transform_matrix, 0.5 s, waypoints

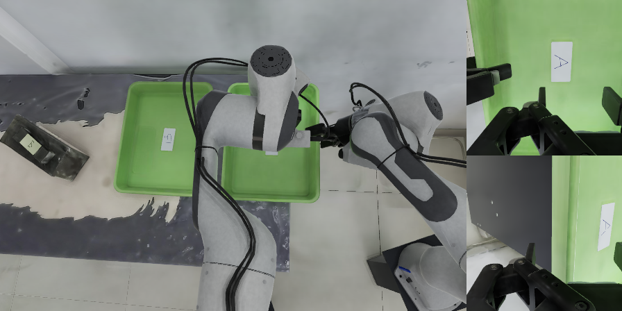R 448 -68 37, 23 61 -76, 28 70 65, 82. L 495 36 144, 0 0 -100, 37 93 1, 61. Camera 210 134 999, 28 2 -96, -32 -94 -12
right matrix: -0.934 0.277 0.226 0.448 0.358 0.705 0.613 -0.068 0.011 0.653 -0.757 0.037; gripper: 0.082
left matrix: -0.930 0.366 0.004 0.495 0.366 0.930 0.004 0.036 -0.003 0.005 -1.000 0.144; gripper: 0.061

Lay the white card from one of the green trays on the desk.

right matrix: -0.929 0.150 0.339 0.455 0.371 0.379 0.848 -0.058 -0.001 0.913 -0.407 0.024; gripper: 0.087
left matrix: -0.931 0.365 0.004 0.492 0.365 0.931 0.004 0.036 -0.002 0.005 -1.000 0.074; gripper: 0.060
